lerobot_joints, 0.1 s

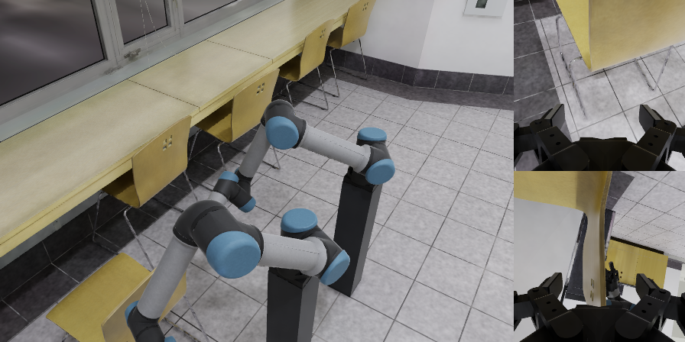R joints -145 -25 92 -206 -34 131, 392 381 -18, -12 92 -37, -95 -21 -21, 85. L joints -114 -38 94 -143 -125 89, 264 883 -94, 50 -28 -82, -39 -92 7, 85. Camera -466 1230 1249, 44 -65 -62, -83 -56 0
{"right_j1.pos": -145.1, "right_j2.pos": -24.6, "right_j3.pos": 91.7, "right_j4.pos": -205.9, "right_j5.pos": -34.1, "right_j6.pos": 130.9, "right_grip.pos": 100, "left_j1.pos": -113.6, "left_j2.pos": -37.8, "left_j3.pos": 94.1, "left_j4.pos": -142.7, "left_j5.pos": -124.8, "left_j6.pos": 89.0, "left_grip.pos": 100}

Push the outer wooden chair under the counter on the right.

{"right_j1.pos": -145.1, "right_j2.pos": -24.6, "right_j3.pos": 91.7, "right_j4.pos": -205.9, "right_j5.pos": -34.1, "right_j6.pos": 130.9, "right_grip.pos": 100, "left_j1.pos": -113.0, "left_j2.pos": -38.7, "left_j3.pos": 97.4, "left_j4.pos": -147.8, "left_j5.pos": -125.2, "left_j6.pos": 83.7, "left_grip.pos": 100}
